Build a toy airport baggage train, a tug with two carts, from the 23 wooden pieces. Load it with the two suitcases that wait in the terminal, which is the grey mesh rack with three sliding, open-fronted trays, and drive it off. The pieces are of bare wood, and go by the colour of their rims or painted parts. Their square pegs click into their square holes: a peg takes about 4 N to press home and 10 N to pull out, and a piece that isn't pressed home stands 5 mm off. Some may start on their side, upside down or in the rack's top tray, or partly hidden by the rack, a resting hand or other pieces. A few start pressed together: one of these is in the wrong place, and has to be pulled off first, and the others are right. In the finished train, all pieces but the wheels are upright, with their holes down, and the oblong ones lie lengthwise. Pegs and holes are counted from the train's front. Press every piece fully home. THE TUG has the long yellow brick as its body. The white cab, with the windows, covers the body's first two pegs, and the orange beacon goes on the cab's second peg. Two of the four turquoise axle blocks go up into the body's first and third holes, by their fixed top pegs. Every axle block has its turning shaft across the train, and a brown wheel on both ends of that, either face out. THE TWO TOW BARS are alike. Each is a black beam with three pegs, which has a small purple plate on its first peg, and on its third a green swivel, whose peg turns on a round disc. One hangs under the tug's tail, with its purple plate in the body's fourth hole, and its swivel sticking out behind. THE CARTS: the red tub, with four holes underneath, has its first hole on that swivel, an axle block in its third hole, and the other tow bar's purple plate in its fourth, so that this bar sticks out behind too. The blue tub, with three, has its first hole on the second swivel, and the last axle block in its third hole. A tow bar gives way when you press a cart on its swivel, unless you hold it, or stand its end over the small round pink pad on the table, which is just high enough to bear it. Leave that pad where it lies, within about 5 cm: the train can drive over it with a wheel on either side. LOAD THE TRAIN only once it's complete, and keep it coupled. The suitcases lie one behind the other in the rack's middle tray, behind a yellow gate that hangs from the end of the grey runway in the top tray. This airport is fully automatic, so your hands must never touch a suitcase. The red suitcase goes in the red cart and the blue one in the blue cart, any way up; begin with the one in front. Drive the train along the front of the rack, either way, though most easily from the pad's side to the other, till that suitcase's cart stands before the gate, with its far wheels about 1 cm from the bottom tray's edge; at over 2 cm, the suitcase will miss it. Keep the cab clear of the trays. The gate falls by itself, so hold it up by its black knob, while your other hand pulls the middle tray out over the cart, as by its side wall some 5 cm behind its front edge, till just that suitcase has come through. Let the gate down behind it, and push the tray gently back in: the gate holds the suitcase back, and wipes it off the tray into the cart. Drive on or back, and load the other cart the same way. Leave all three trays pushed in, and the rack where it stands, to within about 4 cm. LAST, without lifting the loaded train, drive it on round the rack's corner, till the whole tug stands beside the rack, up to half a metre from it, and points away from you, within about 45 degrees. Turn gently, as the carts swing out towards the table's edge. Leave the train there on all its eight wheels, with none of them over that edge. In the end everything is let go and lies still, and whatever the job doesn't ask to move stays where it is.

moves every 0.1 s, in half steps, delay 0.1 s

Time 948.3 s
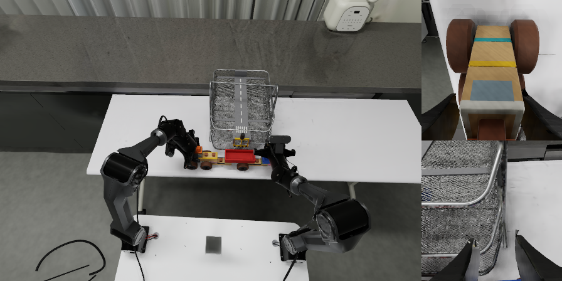C558 R559702373502546589600501497031 L483717364536593500505499600052

R506486506508502497500 L493430499
R506486506508502497500 L490420496501502496500
R506486506508502497500 L490416493504506496500
R506486506508502497500 L504414490513516493500
R506486506508502497500 L517412485521526490500
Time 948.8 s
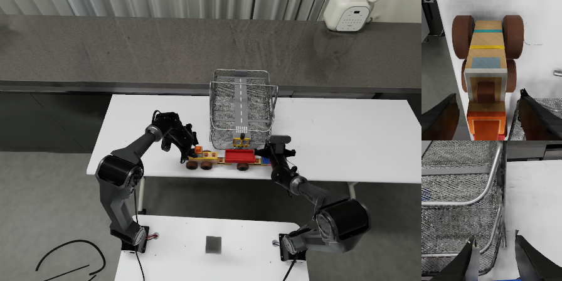C558 R559702373503546589600500497031 L481707365537593500507497600052

R506486506508502497500 L524410484528532488494
R506486506508502497500 L525408482528534488494
R504486504508502497500 L528408480531536488500
R504486504508502497500 L528408477531536488500
R504488504506500497500 L526408475531536488500
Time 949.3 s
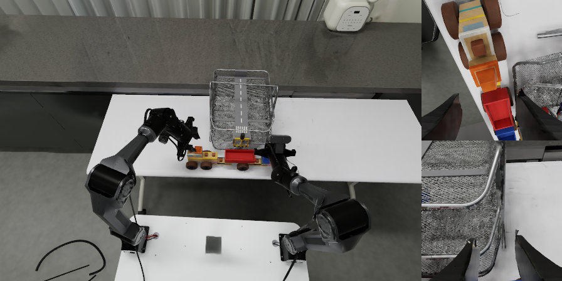C558 R559702374503545589600500496031 L483693364542591509527479594047

R504490504 L528408474531536488500
R503492503 L532420478532536489500
R503492503 L534434482532538489500
R503492503 L536450488531538491500
R503492503 L537458493531538491500
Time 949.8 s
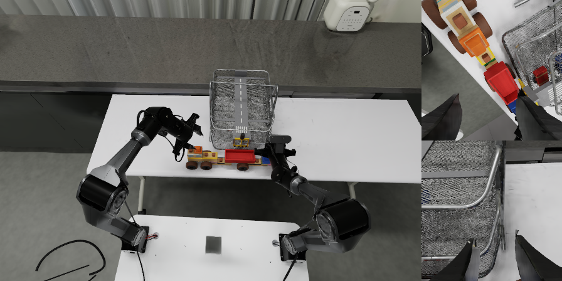C558 R559701374503545589600500497031 L486681360547587515551460576047

R503492503 L540460499534538491500
R503492503 L541460500534538491500
R503492503 L541462500534538491500
R503492503 L541460500534536491500
R503492503 L541460500537536491500
